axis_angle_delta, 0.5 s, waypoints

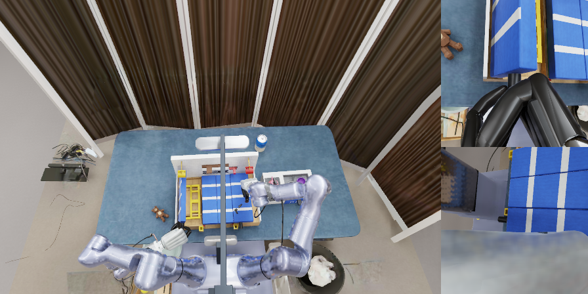R 312 -125 209, -44 28 -85, 90 11 -43, 30, tips -18 93 122, -33 118 145, -31 77 88, -46 80 76, -61 81 63. L 203 181 140, 51 -22 -83, 3 -96 27, 17, tips 17 95 111, 41 113 137, 32 81 73, 48 82 65, 64 82 55. Camera -92 9 1389, 51 -2 -86, -3 -100 0

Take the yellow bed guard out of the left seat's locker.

right position: 0.0 0.0 0.0; rotation: 0.05 -0.84 0.55 0.1; gripper: 3.5; thumb: 0.0 0.0 0.0; index: 0.0 0.0 0.0; middle: 0.0 0.0 0.0; little: 0.0 0.0 0.0
left position: -0.1 1.6 -0.1; rotation: 0.98 -0.01 0.18 0.4; gripper: 0.0; index: 0.0 0.0 0.0; middle: 0.0 0.0 0.0
